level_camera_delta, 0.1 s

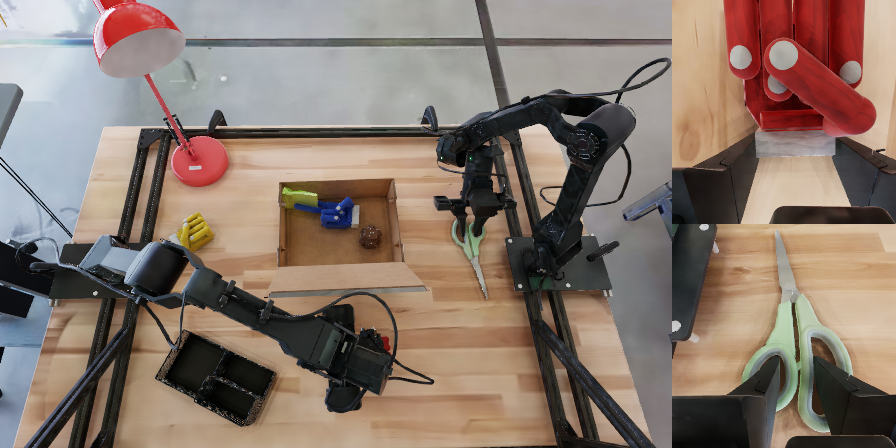R 323 823 344, 3 75 -66, -100 2 -2, 24. L 34 820 63, 25 97 3, 6 1 -100, 49. Camera 834, 1 92 40, 100 -1 0

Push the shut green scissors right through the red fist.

R500500500500500500476 L500500500500500500457
